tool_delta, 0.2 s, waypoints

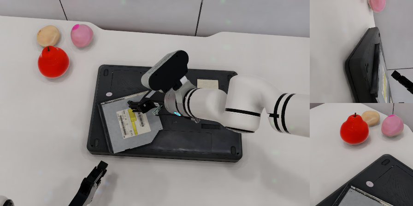R -32 703 338, -52 74 43, 67 4 74, 62. L -118 700 153, 41 32 85, 21 -95 25, 22. Camera 782, 0 91 41, 100 0 0

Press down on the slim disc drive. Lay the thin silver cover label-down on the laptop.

R501500501501500501500 L495495499502497495499
